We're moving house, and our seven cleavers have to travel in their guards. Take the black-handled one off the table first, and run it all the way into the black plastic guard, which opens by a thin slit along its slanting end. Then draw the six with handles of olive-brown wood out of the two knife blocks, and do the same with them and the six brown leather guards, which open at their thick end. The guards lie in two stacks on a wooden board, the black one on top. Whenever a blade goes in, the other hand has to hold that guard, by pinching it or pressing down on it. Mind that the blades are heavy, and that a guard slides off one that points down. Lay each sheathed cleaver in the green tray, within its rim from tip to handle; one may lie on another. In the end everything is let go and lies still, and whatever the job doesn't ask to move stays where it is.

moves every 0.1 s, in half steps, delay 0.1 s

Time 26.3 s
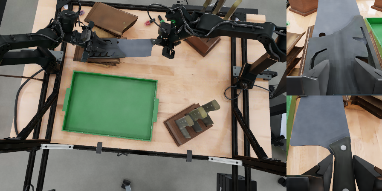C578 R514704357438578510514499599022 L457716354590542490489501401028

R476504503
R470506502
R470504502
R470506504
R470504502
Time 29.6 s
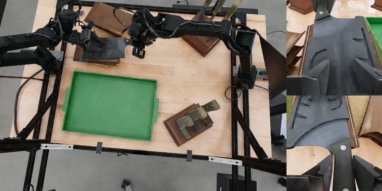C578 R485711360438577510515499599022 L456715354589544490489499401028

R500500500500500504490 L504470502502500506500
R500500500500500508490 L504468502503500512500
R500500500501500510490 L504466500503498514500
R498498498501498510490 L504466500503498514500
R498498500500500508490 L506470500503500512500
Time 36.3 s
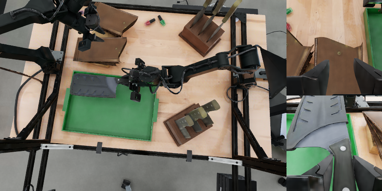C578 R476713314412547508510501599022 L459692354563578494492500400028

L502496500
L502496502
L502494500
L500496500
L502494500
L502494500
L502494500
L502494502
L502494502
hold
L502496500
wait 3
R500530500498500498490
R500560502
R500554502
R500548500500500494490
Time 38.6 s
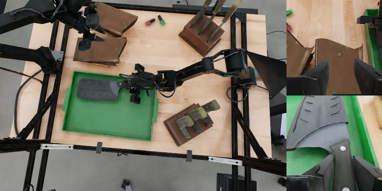C578 R476733314417555509511501599022 L459691354563577495491500400028

R498514500
R500508500
R502508500500500498514
R502508500502500498513
R502506500500500498511
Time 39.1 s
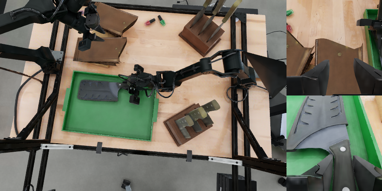C578 R475734314417555508511502599027 L459691354563577495491500400028

R504510502
R504510504
R504510504
R506510502
R506488502
R508468501
R516446501504498496500
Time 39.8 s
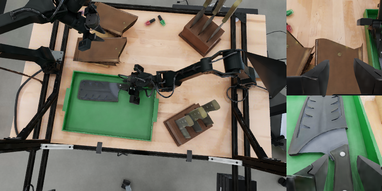C578 R476732314417556508511502599033 L459691354563577495491500400028

R524436499506496496500
R532454496513486491500
R532472492523478489500
R534482494529474486500
R536484494529472486500
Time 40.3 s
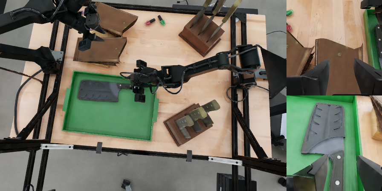C578 R481719313420559506501491600033 L459691354563577495491500400028

R536482496529472486500
R536482498529472486500
R536476502529472486500
R538476502529472488500
R538476500529470488500
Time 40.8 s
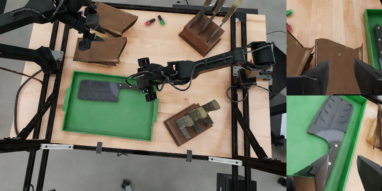C578 R489713313425566503475467591033 L459691354563577495491500400028

R538476504527470490500
R540476503527470490500
R540474503527470490500
R542474501527470490505
R544476501527468490505
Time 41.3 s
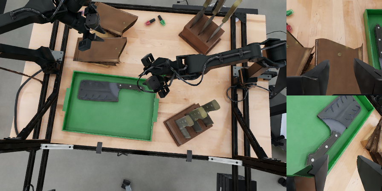C578 R499705314430571501451450571034 L459691354563577495491500400028

R542474503527468490500
R542474503528468492500
R544474501528468492500
R546474501528468492500
R546476501526468492500
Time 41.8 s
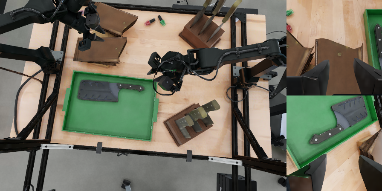C578 R509697314434575500431440542037 L459691354563577495491500400028

R546476501526466492500
R546474499526466494500
R548476499526466494500
R548476497524466495500
R546476495524466495500
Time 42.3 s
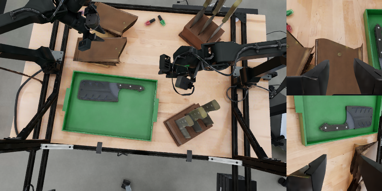C578 R520690314438579498422438507037 L459691354563577495491500400028

R546478495524466495500
R548480495524464497500
R548480495524464497500
R548482493524464497500
R546482491524466497505
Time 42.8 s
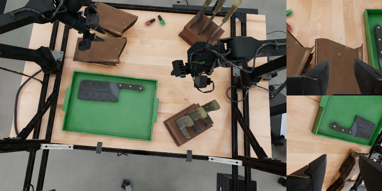C578 R531683313441581496424443471037 L459691354563577495491500400028

R545484489522464497505
R543482489522464497500
R544482491522464497500
R543484487522464499500
R543486487522464499500
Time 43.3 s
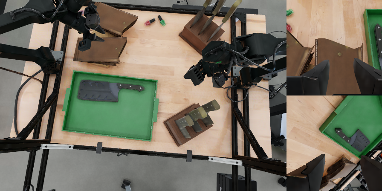C578 R542678311444583494437452439042 L459691354563577495491500400028

R541486485520462499500
R539486486520462499500
R539488486520462499500
R537488482520462499500
R535488482520462501500
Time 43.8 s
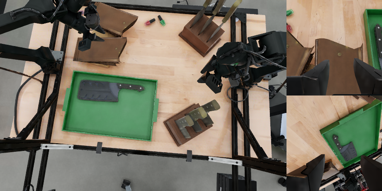C578 R551673307446584490461465415042 L459691354563577495491500400028

R533490480520462501500
R533488480518462503500
R531488478518462503500
R529488476516462503500
R526490474516462501500
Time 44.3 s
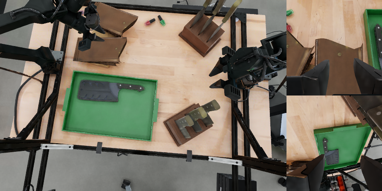C578 R559670302448584486493479402042 L459691354563577495491500400028

R524490470516462503505
R522490469516462503505
R520492467516462503500
R516494465514464503500
R510496475508478503500
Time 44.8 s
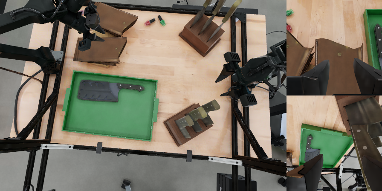C578 R565667294451585480525492404046 L459691354563577495491500400028

R509498481506484502500
R507500482506484500500
R507500482506484500500
R503500488504490500500
R505500490502492500500
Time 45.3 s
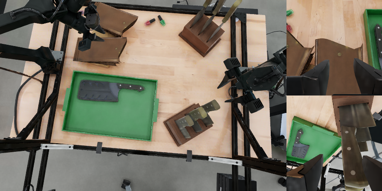C578 R567666289452585477540498408046 L459691354563577495491500400028

R503500492504492500500
R503502490504492500500
R503502490504492500500
R503502490502492500500
R503500492502494500500
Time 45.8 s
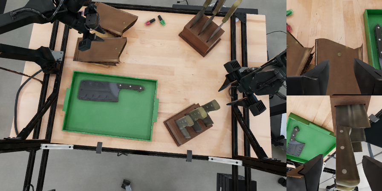C578 R568665286453585476545500411046 L459691354563577495491500400028

R502502496
hold
R500504502
R500504500
R502504500
hold
R500504500
R500504500
hold
R500504502
R502504500
R502504500
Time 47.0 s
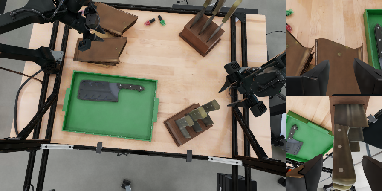C578 R568665285453585475547501412046 L459691354563577495491500400028

R502504500
R500504500
R500504500
hold
R500504500
R500504500
R502504502
R502504502
R502504500
R500504500
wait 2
R502504500
R502504500
R498512498 L500512500500500496500
R494522496 L500522500499500490500
R490528495502498500500 L500530500499500488500
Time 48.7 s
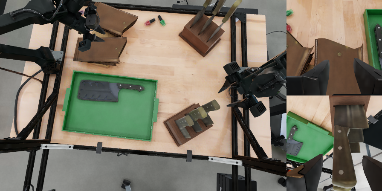C578 R567666285453585476547501412046 L459693354565576495491500400028

R492528495 L502530500499500488500
R492528495 L502530500499500490500
R492526495500498498500 L500530500499500490500
R492522497 L500526500499500490500
R492522497 L500524498499502490500
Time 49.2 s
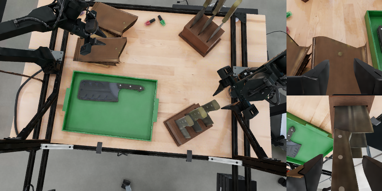C578 R565672284453585476548501412046 L459700354572569494492500400028

R494524494502498500500 L502526498499502490500
R494524494 L502530500497500490500
R492524495 L502530500497500490500
R492524497502498498500 L502528500499500488500
R492524497 L500530500499500488500
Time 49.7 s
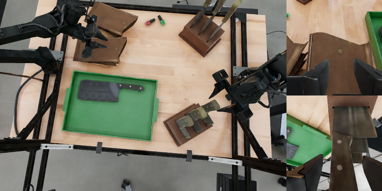C578 R563678282453585475549501413046 L460707354578563493491500400028

R496516498 L500518500500500492500
R494516496 L500518498500500494500
R490516495 L500524500500500494500
R488518493 L500530500500500494500
R492516495 L502524500500502494500
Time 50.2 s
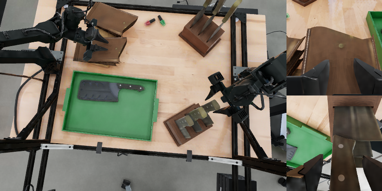C578 R561681281454585475550502413046 L460713354582557493492500400028

R490514493 L500522500
R485514491 L500524500
R490512495 L500518500
R498506498 L500506500
R502502502500498500460
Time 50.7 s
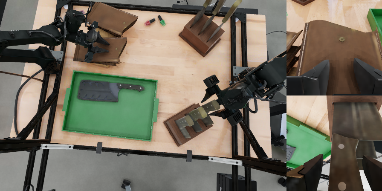C578 R558684280454585475550502413046 L460717354584554493491500400028

R502502500500498500460
R502504500502498498467
R502504502502500498471 L498504498
R500502500500500500471
R500502500500500500471
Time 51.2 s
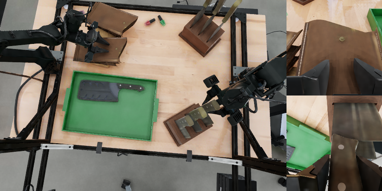C578 R558684280454585475550502414030 L460717354583555493491500400028

R502492502
R502478500
R500470500
R500472500
R500472500
R500472500
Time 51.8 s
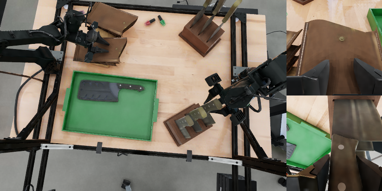C578 R558679280454586475550502414030 L460717354583555493491500400028

R500472502
R502470500
R502470500
R500470500
R500476500
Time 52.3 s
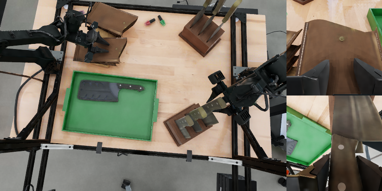C578 R558671280454586475550502414030 L460717354583555493491500400028

R500476502
R500474504
R500470502
R502470502500500500490
R500470502
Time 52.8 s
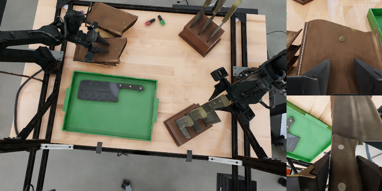C578 R558664280454585476550502413030 L460717354583555493491500400028

R500470504500502502490
R500480502
R501486512498506504490
R499490522499510508490
R500488530499512510490
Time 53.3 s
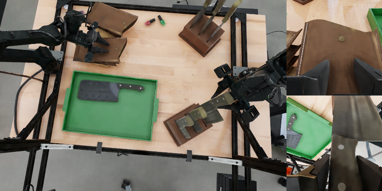C578 R558659282452584476548503412030 L460717354583555493491500400028

R498488530499512508490
R498488526499512508490
R500492526499512508490
R502494528499512510490
R502496530499512510490
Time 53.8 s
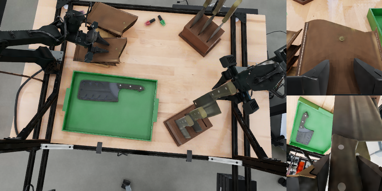C578 R558656288443580481538505408030 L460717354583555493491500400028

R502494530499512510490
R502496530499512508490
R501496518498508506490
R501496516498508506490
R503496520499508508490
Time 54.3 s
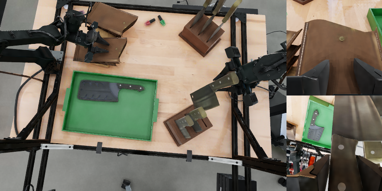C578 R558655295436575485529506405030 L460717354583555492491500400028

R503498522499510508490
R503498520498510506490
R503498518498508506490
R503498518498506506490
R501498516500506506490
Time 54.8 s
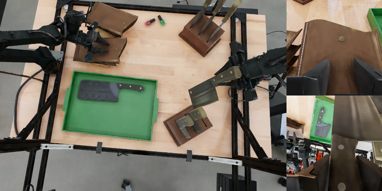C578 R559654299431571489522506403030 L460717354583555492491500400028

R501498514500506504490
R502498508
R502500506500504502490
R502498508500504504490
R503498510498504504490
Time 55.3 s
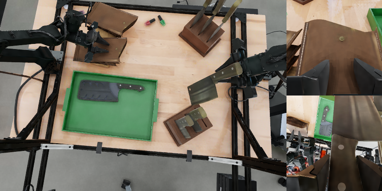C578 R559654302428569492518507402030 L460717354583555492491500400028

R503498512498504504490
R503500510500504504490
R503500510500504502490
R503498510498504504490
R501496510498506504490
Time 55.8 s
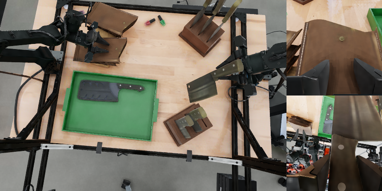C578 R560654305426567494514507401030 L460717354583555492491500400028

R503498510
R503498510500504504490
R503500510498506504490
R502500504
hold
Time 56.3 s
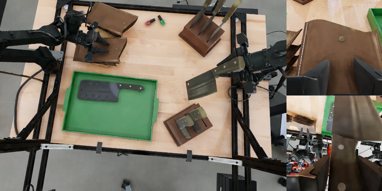C578 R560654307424564496510506401030 L460717354583555492491500400028

hold
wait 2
R498502500498502500490
R494504500494506498490
R490506501488510499490
R486508501484514499490
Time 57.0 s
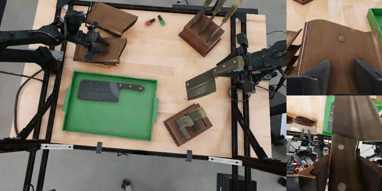C578 R560654307424564497507503400030 L460717354583555492491500400028

R484512501480518497490
R482514501478520497490
R480518503474522498490
R476518505472526498490
R474518506470528498490
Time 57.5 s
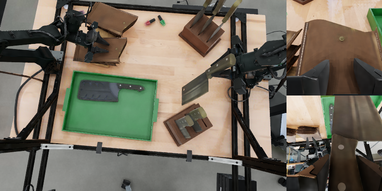C578 R555657308424565498489484402030 L460717354583555492491500400028

R474522504466530496490
R474524508464532498490
R473526510462534498490
R473530514460536497490
R471530514458538497490
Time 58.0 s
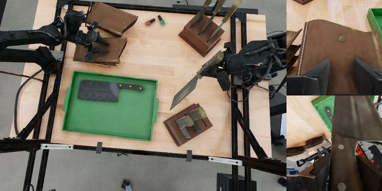C578 R549663310425566500462457418030 L460717354583555492491500400028

R473532514456540499490
R473532516454542499490
R473532520454542499490
R475536522454542499490
R475536522452542501490
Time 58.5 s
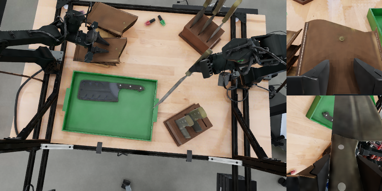C578 R542671315426567501438433458030 L460717354583555492491500400028

R475538522452544499490
R478536525452544499490
R482536527452544499490
R484538527452544501490
R484538525452544501490
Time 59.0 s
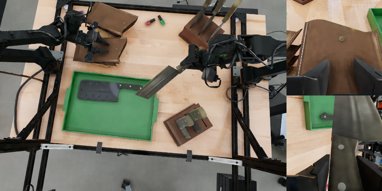C578 R537681321427568502433427514030 L460717354583555492491500400028

R486538527452544501490
R488536527452542503490
R490534527454540503490
R492534529456540503490
R496534526458538501490
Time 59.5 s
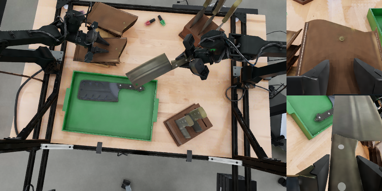C578 R534690328427568502449443564030 L460717354583555492491500400028

R498532524458538503490
R497530522460536502490
R498528524462534502490
R499526522464532502490
R501526520468530502490
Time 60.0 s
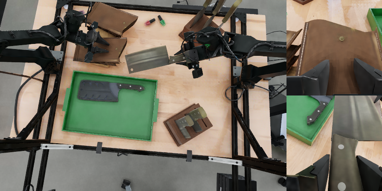C578 R533699335426568503476470592030 L460717354583555492491500400028

R501522516470526504490
R503520516472524504490
R503516516476522503490
R503514512480518501490
R502514508482514501490
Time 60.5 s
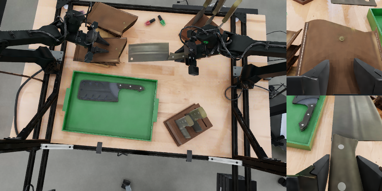C578 R534704339426567504499492600030 L460717354583555492491500400028

R500510506486512501490
R500508504490508501490
R500504502494504500490
hold
hold
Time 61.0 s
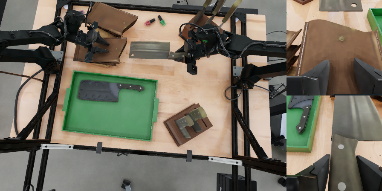C578 R535706340426567504507501600030 L460717354583555492491500400028

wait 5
R494502500
R488502501
R484504503498500498490
R484504505
R478504503
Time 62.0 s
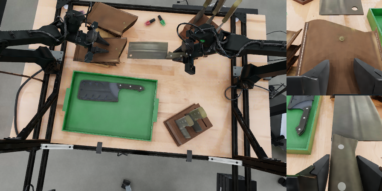C578 R532706341426567503507502600030 L460717354583555492491500400028

R474506502
R476504501
R476504503
R474504504
R472506504
